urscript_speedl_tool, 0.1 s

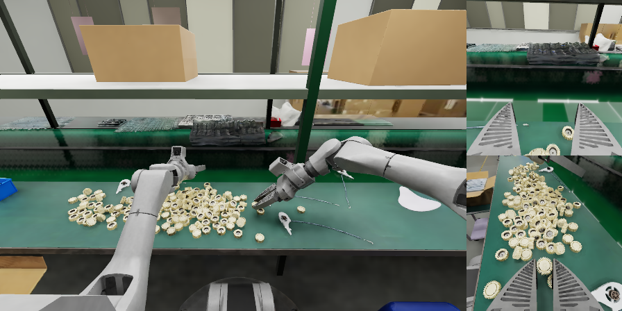R 95 509 576, -65 74 17, 26 0 97, 29. L -199 451 758, 2 43 90, 100 -2 -1, 119. Base. Camera 576, 0 46 89, 100 0 0

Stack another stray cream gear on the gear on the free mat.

speedl(in_tool([-0.073, 0.135, -0.201, -0.51, 0.00, 0.55]), a=5) # right
rq_move(255) # right
speedl(in_tool([0.000, 0.000, 0.000, 0.00, 0.00, 0.00]), a=5) # left
rq_move(2) # left
set_base([0.000, 0.000, 0.00])
